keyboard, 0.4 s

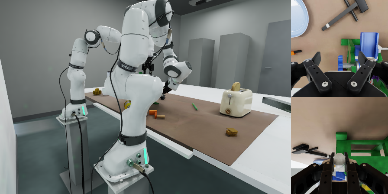R 126 238 1173, -43 69 58, -80 1 -60, 23. L 17 98 1385, -6 100 -3, 62 1 -79, 83. Camera 327, 0 22 98, 100 0 0

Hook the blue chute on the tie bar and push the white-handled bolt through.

R> a7 w8 x23
